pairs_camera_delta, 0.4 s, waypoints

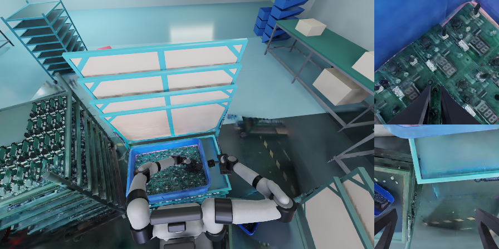R 243 295 1041, 3 59 81, -7 -80 59, 89. L 71 382 1215, 49 73 47, -51 68 -52, 11. Camera 1218, -2 -62 -79

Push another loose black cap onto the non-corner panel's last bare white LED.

R: position x=+0 y=+0 z=+0 | L: position x=+1 y=+3 z=+4 rotation rx=+0.0 ry=+0.2 rz=+0.0 grip=-1
